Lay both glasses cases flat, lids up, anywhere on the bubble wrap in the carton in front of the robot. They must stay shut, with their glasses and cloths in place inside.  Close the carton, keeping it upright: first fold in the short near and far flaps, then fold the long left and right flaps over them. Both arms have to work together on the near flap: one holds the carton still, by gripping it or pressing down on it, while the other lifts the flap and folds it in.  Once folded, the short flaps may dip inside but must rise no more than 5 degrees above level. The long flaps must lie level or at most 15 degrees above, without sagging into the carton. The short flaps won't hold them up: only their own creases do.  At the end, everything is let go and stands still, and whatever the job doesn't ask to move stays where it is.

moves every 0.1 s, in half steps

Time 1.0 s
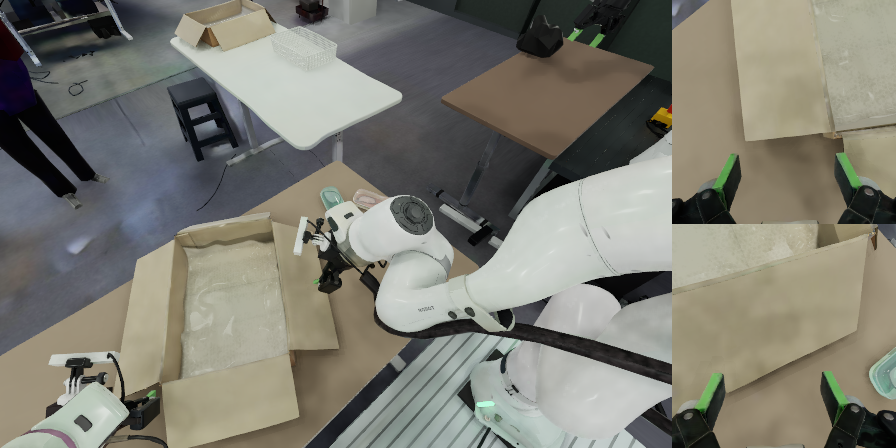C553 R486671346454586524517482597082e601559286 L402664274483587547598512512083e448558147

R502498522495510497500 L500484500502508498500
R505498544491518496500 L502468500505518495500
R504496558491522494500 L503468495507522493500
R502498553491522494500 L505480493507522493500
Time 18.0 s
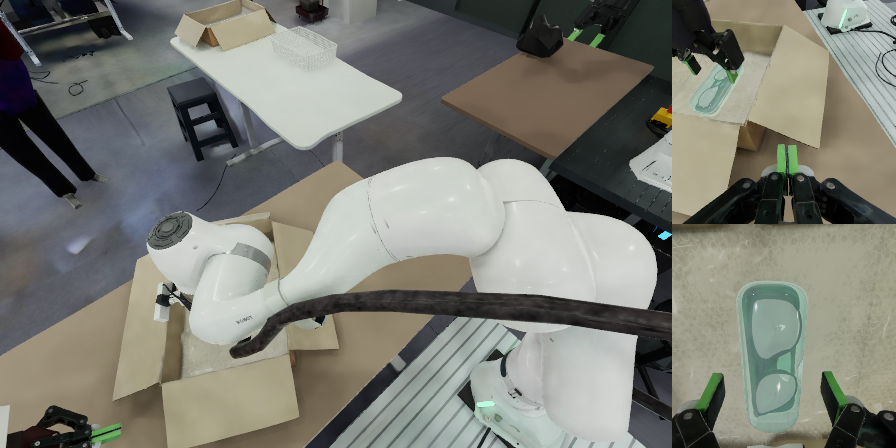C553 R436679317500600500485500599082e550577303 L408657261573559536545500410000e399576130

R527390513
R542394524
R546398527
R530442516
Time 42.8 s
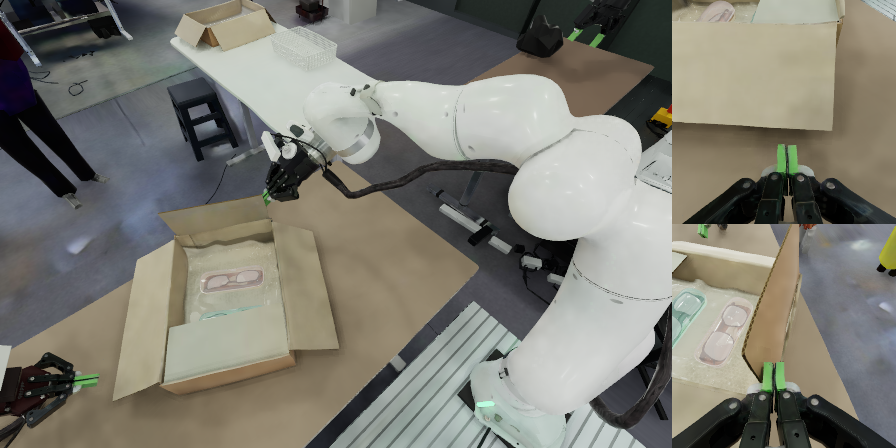C553 R449652379427557462453500589000e573572324 L374679284578557527533500405000e372603162

R504514438
R500528439
R496538442
R497546456
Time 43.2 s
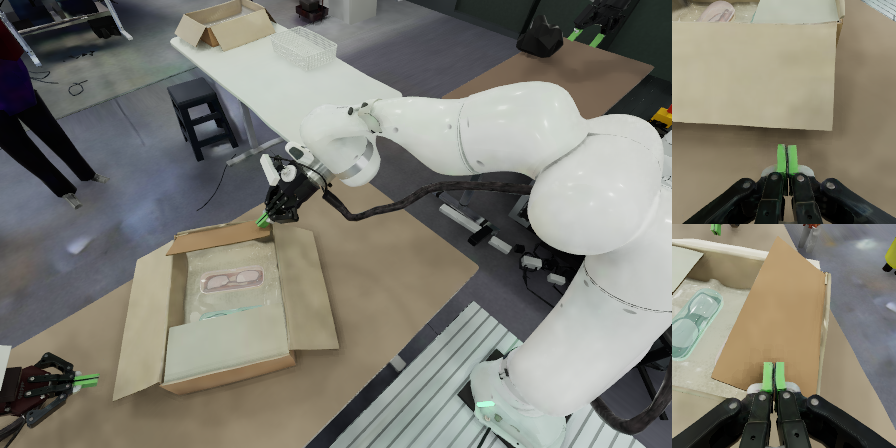C553 R449658367428557462454500589000e574569318 L374679284578557527533500405000e372603162

R498544470
R501534484
R499522494
R498514498
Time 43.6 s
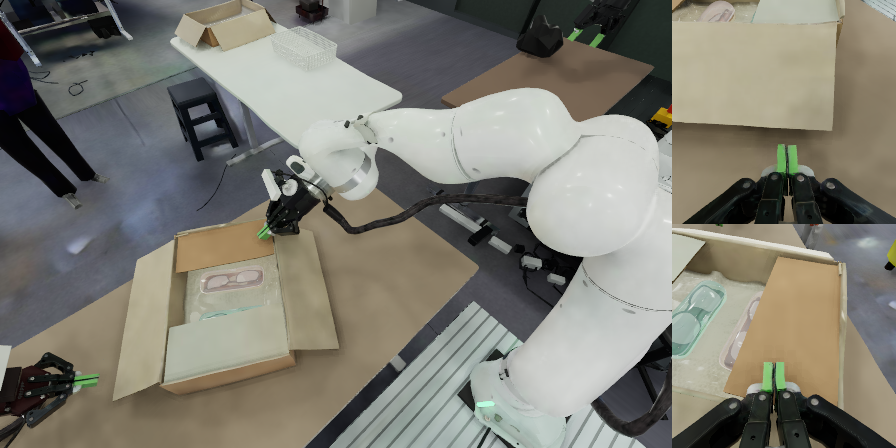C553 R449664364427557462454500589000e574569317 L374679284578557527533500405000e372603162

R505480493500510492500
R510440488501522485500
R507440486504516489500
R504482489501504496500
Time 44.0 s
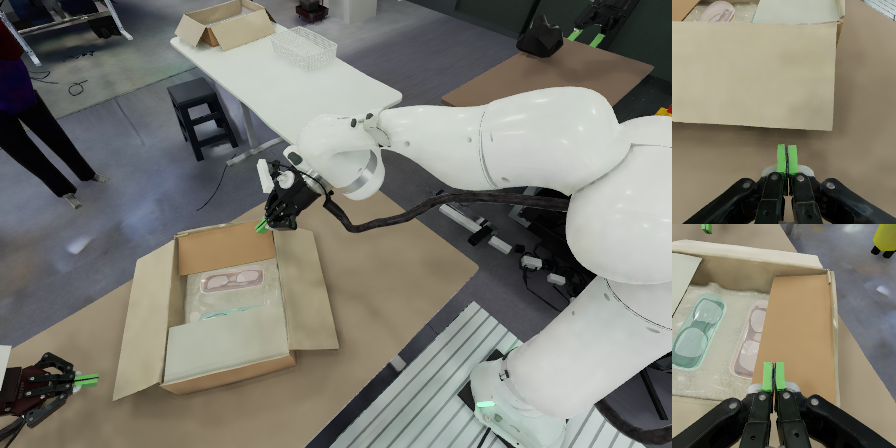C553 R450655361428562470463501593000e578565309 L374679284578557527533500405000e372603162

R502524508
R498510511
R495490497
R497494495
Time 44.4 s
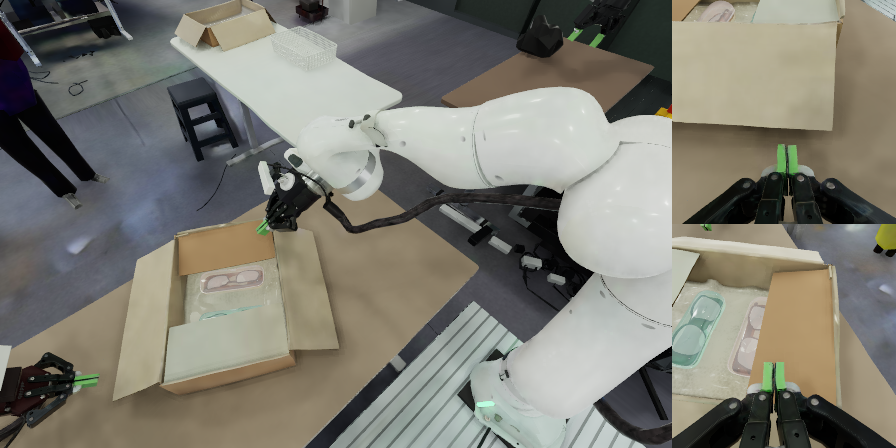C553 R450656362428562469462502593000e577566310 L374679284578557527533500405000e372603162

R502504502
R501504504
hold
hold
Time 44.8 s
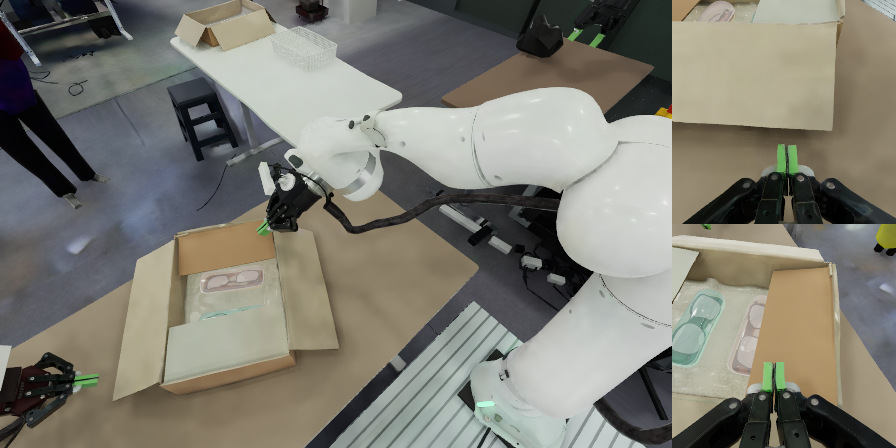C553 R450657362428562469463502593000e577565310 L374679284578557527533500405000e372603162

hold
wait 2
R508500488501508496500 L518522507
R515502474502516491500 L537546511
R515500473503512493500 L533542512
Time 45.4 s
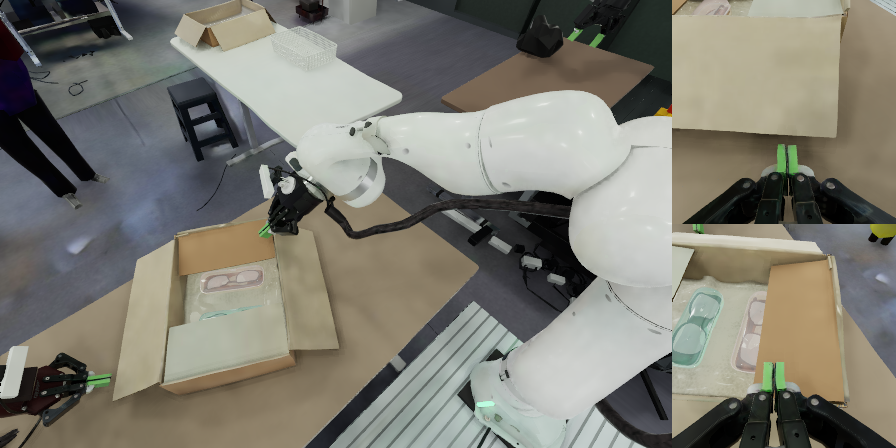C553 R452657359429565474468503595000e579564306 L379684285578556527533500405000e372604163

R520500459504518491500 L526526509
R530504457503530485500 L524512505
R526504458503522487500 L524510505
R523498451503520487500 L513504505
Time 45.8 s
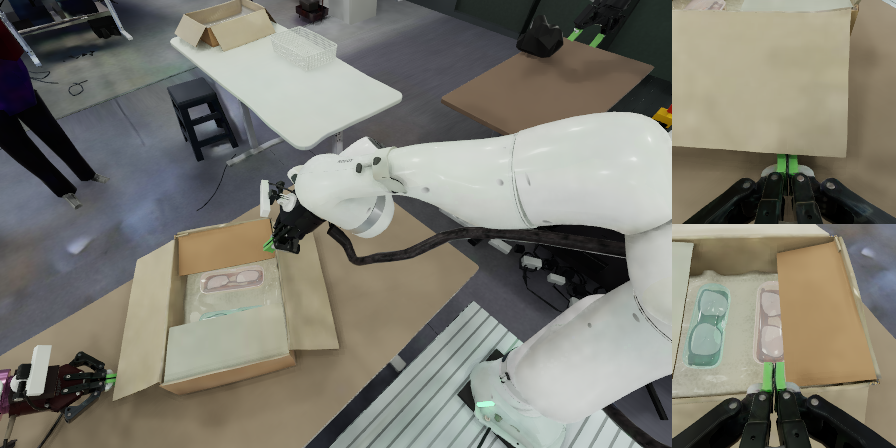C553 R456657350431571486484503599000e584561295 L384687287578557527533500406000e371605163

R531506463501528485500 L504496501
R528508466505520487500 L504496501
R525498450506520489500 L493472497
R529502461501528485500 L476446495
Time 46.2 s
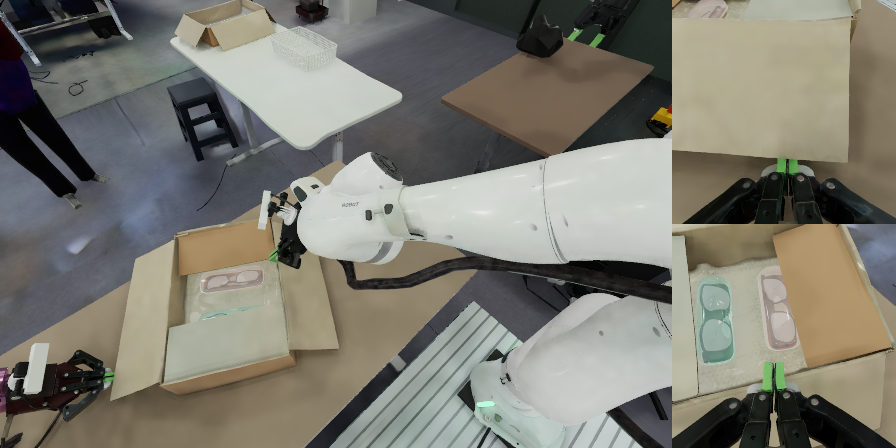C553 R461658343437577498501503600000e588560286 L383683287578557528533501406000e372604162

R528508468503520487500 L480450492
R524500456506518489500 L491452496
R528502466502526487500 L503446504
R527506464503522485500 L498442500
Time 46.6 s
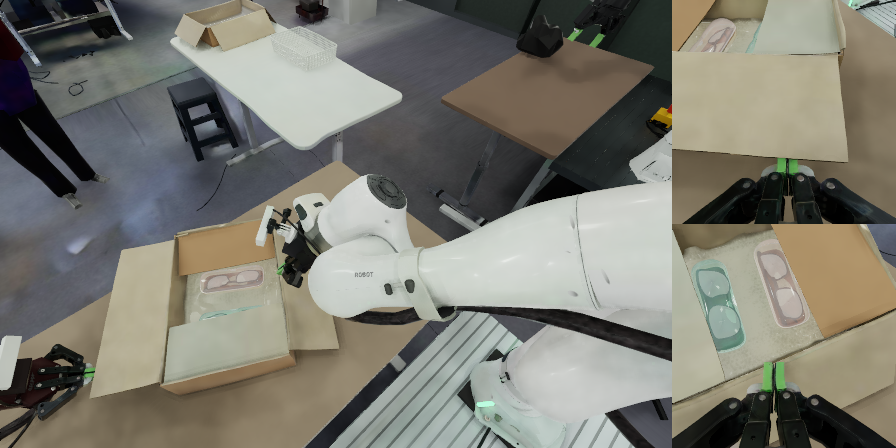C553 R466659334445583509517500599000e592560276 L381671286578557527533501406000e373600161

R526500458506520489500 L504442497
R527502464504524489500 L515442503
R527506462506524489500 L519442504
R523504454509524492500 L527444505
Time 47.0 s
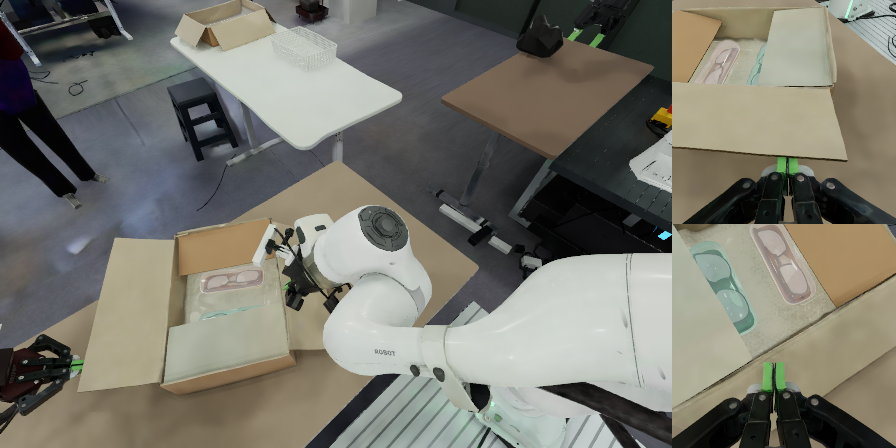C553 R471659325453586520532495595000e596564261 L384659287578557527533501405000e376596159

R524504458511526496500 L536448507
R525508460511524496500 L540450508
R522506459514524497500 L547460511
R519504462512524500500 L556468513
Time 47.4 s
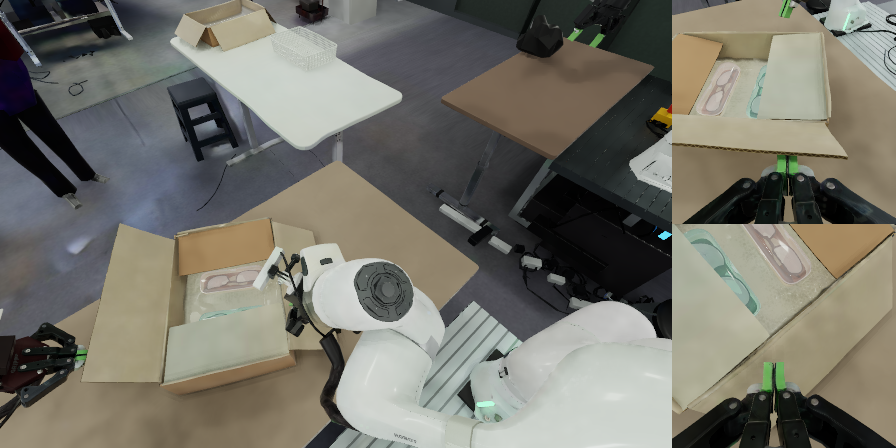C553 R475660316460585535548487587000e600572244 L394650289578557527532500405000e379591158

R519506462514524499500 L562474516
R520506459515522501500 L564482516
R519506462515524501500 L564490514
R519506462515524501500 L566496515
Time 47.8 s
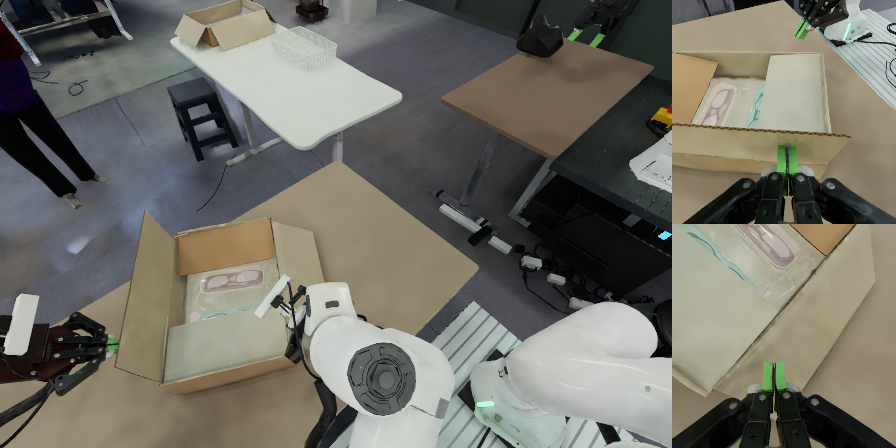C553 R479661307466580549562479576000e605585229 L408647292578557527532500405000e382588158

R518506460514524499500 L565498517
R518506460512524500500 L565502517
R518508460512524500500 L565504517
R517518464515524501500 L563514518
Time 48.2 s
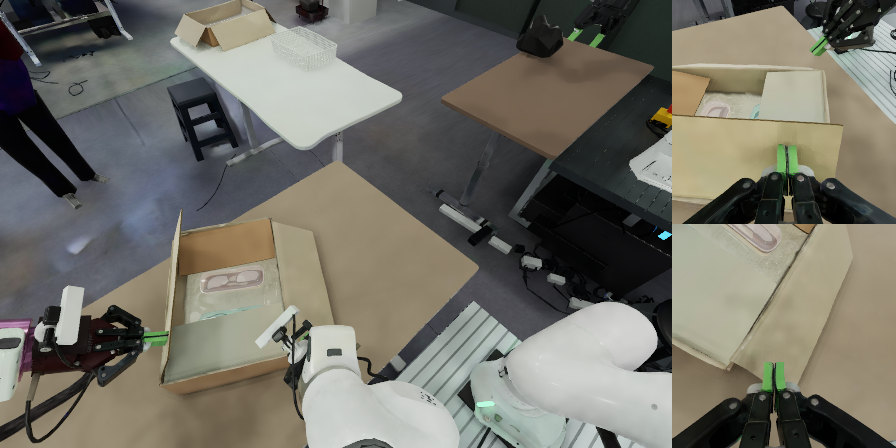C553 R482663299476575561574473562000e608598219 L422647296578557527532500405000e383586160

R517530464516526501500 L561522518
R515532473515522501500 L548522515
R509542486510518500500 L535526511
R505550497506516501500 L520526508
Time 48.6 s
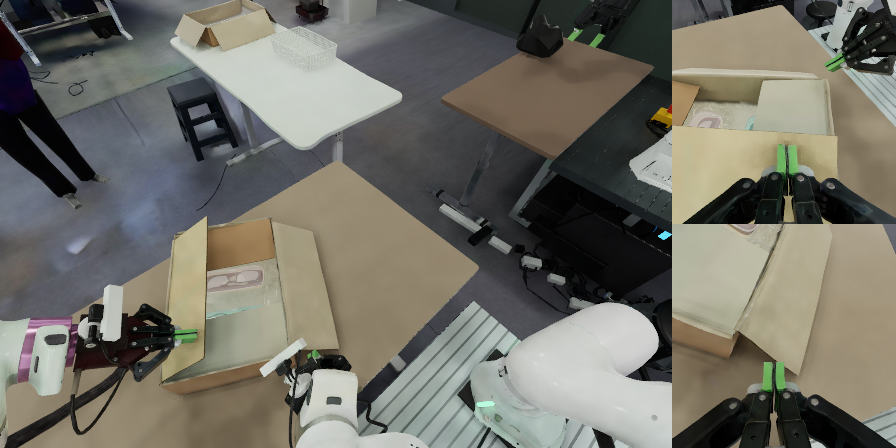C553 R486671293486569570582468548000e608609213 L431652298578557527533500405000e383586163

R502552502506514501500 L520528508
R500540498506510501500 L518520509
R503524495504506501500 L509512506
R502508500 L505514503
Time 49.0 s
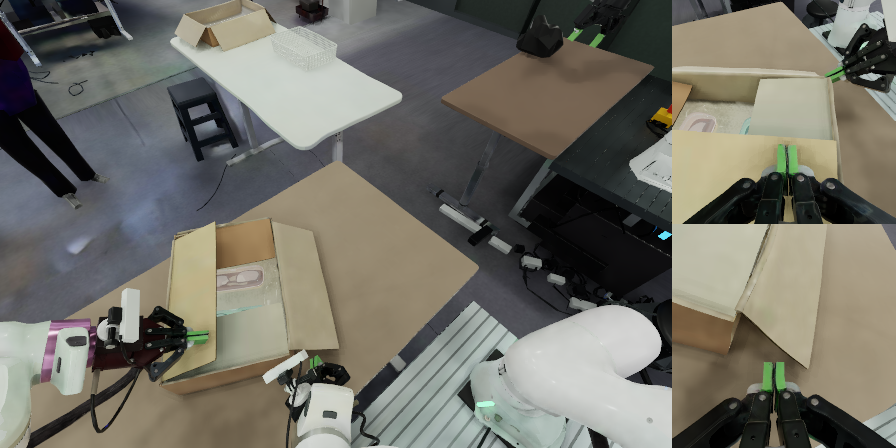C553 R486678293490567574585467541000e605613211 L434656299578557527533500406000e383587165

L505518503
L507520505
L506516507
L503514504
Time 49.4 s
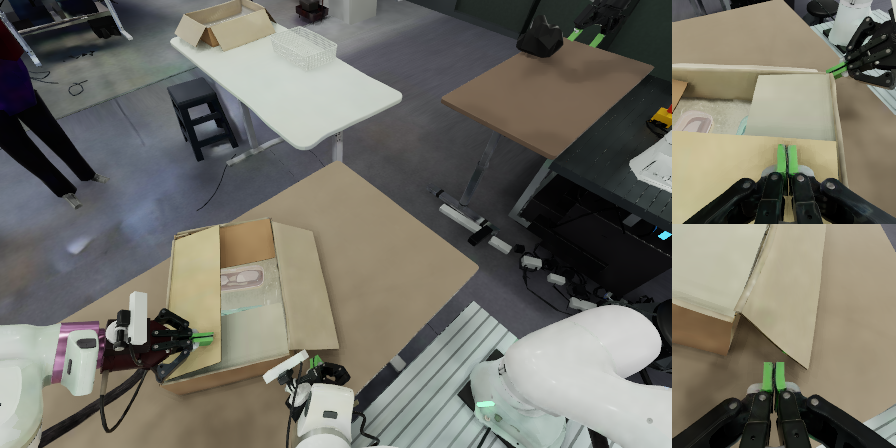C553 R486678293490567574585467541000e605614211 L435660299578557527533500406000e382588166

L501514504
L500512502
L501510504
L501508504
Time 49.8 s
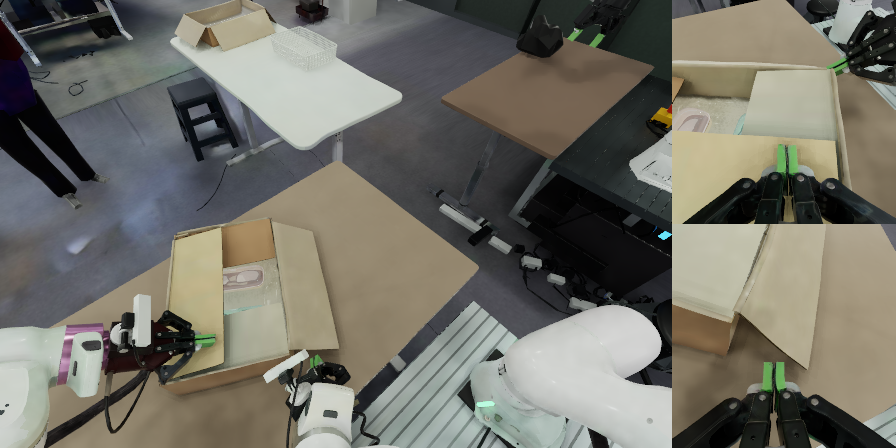C553 R486678293490567574585467541000e605614211 L436662299578557527533500406000e382589167

L501504504
L498502502
hold
hold
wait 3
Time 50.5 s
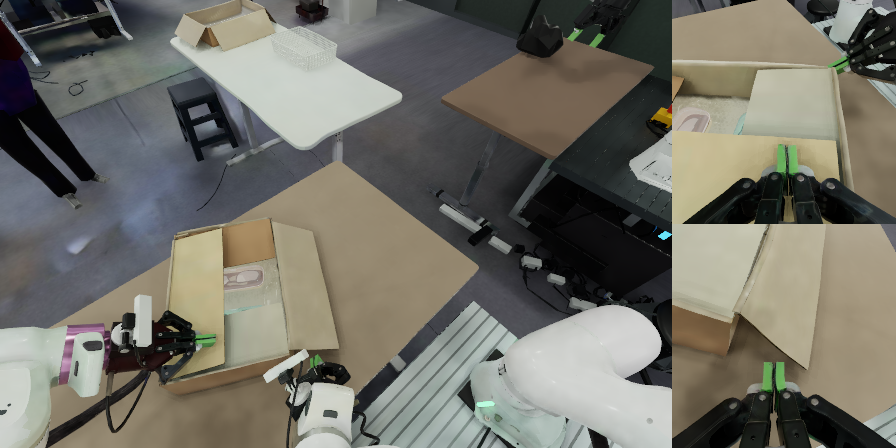C553 R486678293490567574585467541000e605614211 L435663299578557527533500406000e381590167

hold
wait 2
R493526506 L500476500
R486550509 L498452500
R484546520 L475444505500502500517
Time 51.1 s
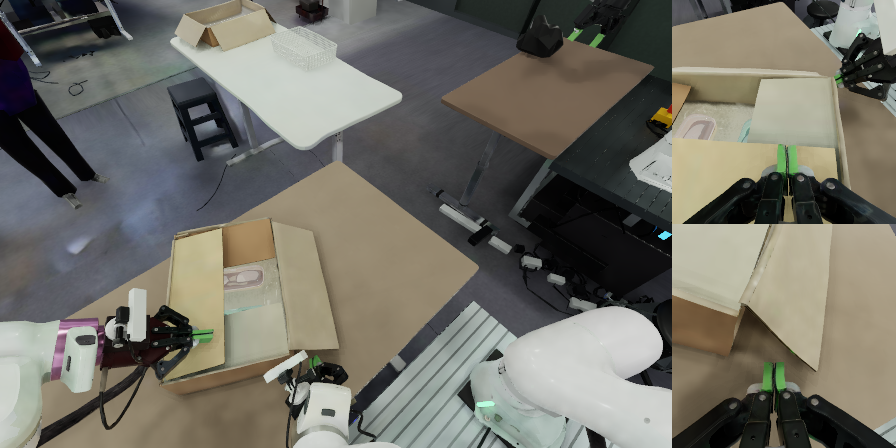C553 R485684295490566574585467541000e602615210 L435657300578557527533501405001e381589166

R484522522 L450456506498502500517
R489506517 L445466509500500498515
R494506509 L446474513502500498528
R498502509 L444484515502500498522
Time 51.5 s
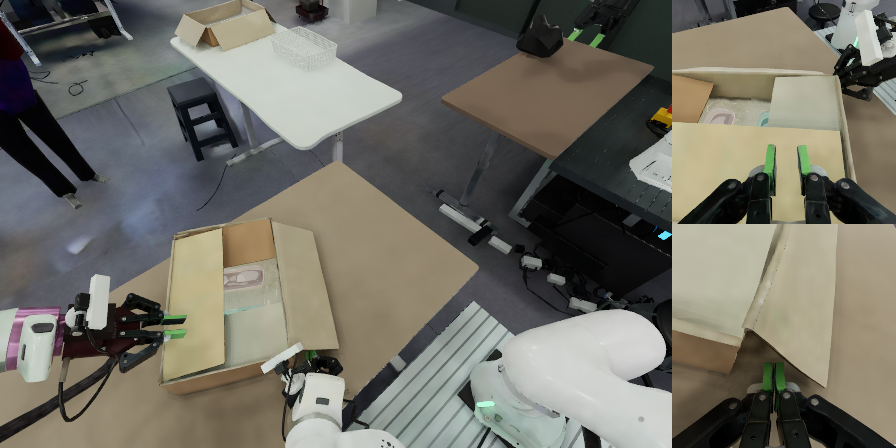C553 R483686299490566574585467541000e598615210 L423650302578556527533500406024e381590166

R498498511 L434488515500502498520
R510484508 L434486515500502498533
R522472506 L434484517502502498524
R531464502 L436484517502500498521
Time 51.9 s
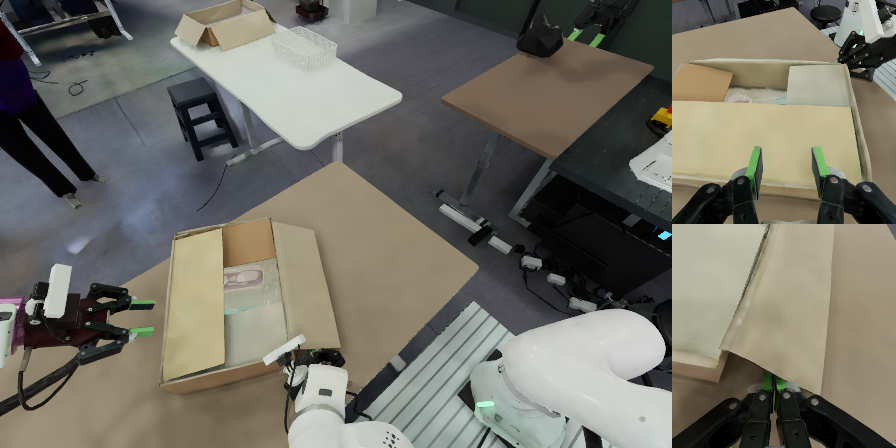C553 R485682301490566574585467541000e600614210 L409647305579554527533500405049e378594170

R533452501 L434486517501500496537
R527440505 L434484517500502498529
R526432505 L434484517500502498521
R508432500 L464488511500500498512
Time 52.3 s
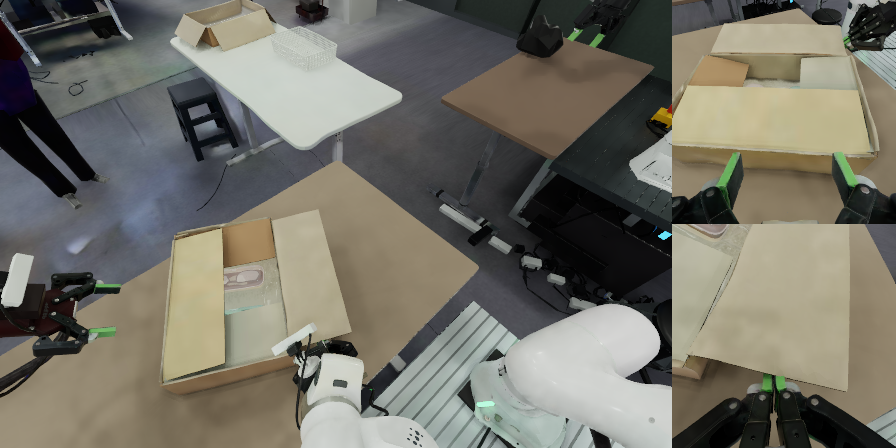C553 R489670301489567574585468542000e607611212 L396645309580553527532500405081e376599174

R493432497 L491496504
R483430495 L506500499
R468440492 L502496500
R457448488 L500494498
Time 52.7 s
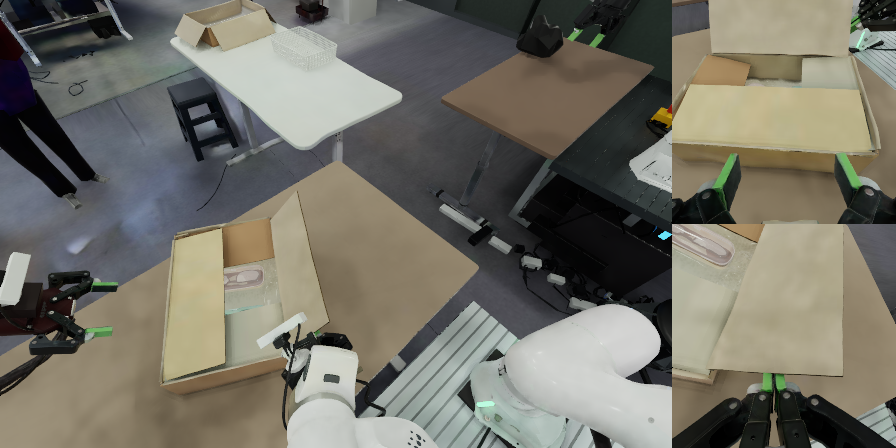C553 R485656300489566574585468542000e605609213 L395645309581553527533499405083e376600175

R449456488 L502496500
R443462489
R438470486
R437476482
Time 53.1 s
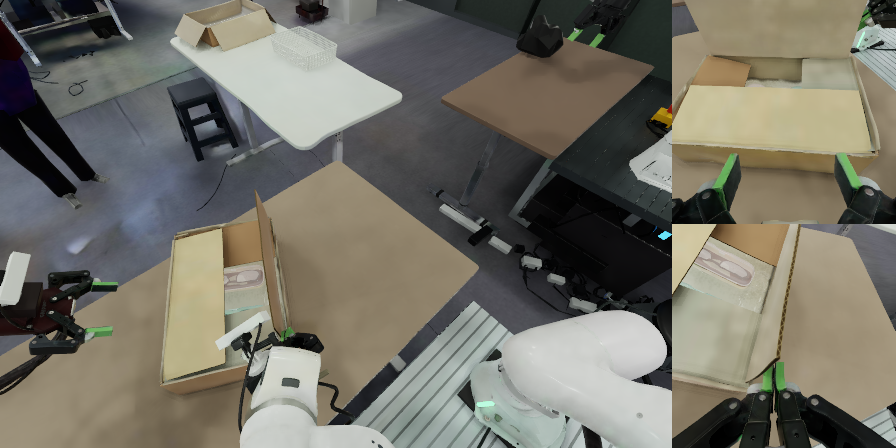C553 R473649297489567574585467542000e594606214 L395645309580553528533499405083e376600175

R434486487
R431496492
R434500497
R435510503
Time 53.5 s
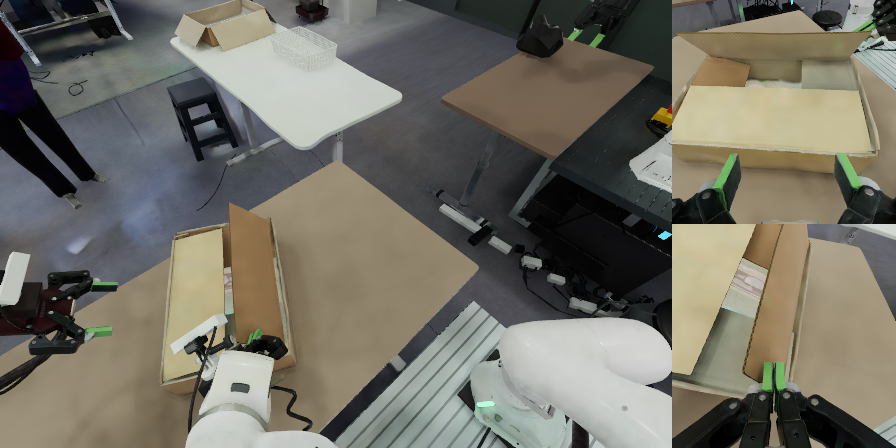C553 R459648296489566574585467542000e582606216 L395645309581553528533500405083e376600175

R442520506
R458520506
R468520504
R477522498
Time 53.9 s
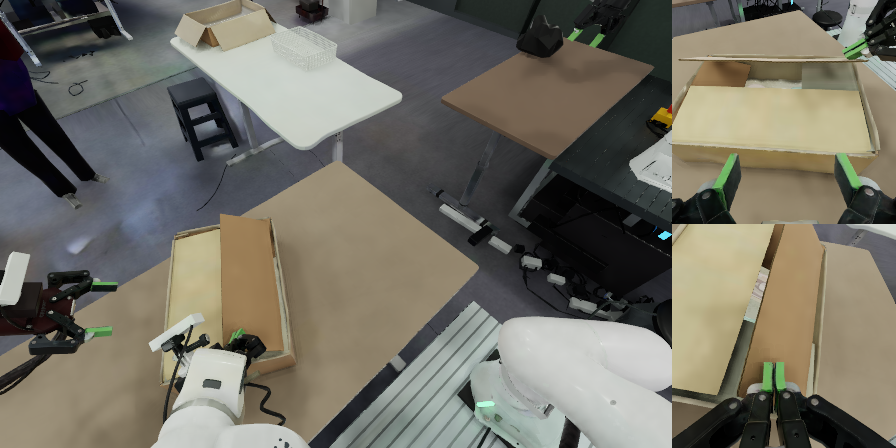C553 R451652297490567574585467542000e573607218 L395645309580553528533500405083e376600175

R478528500
R485516505
R488512502
R493512495
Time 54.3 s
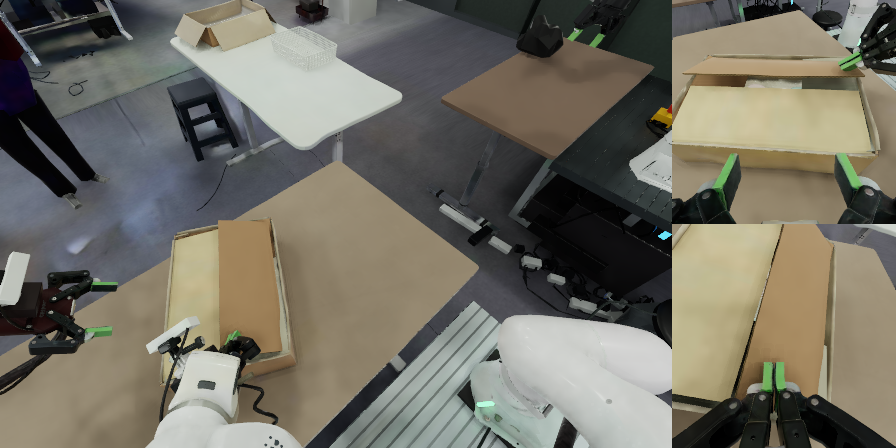C553 R448656298490567574585467541000e570609218 L395645309580553528533500405083e376600175

R493516495
R492510500
R494510499
R496512499
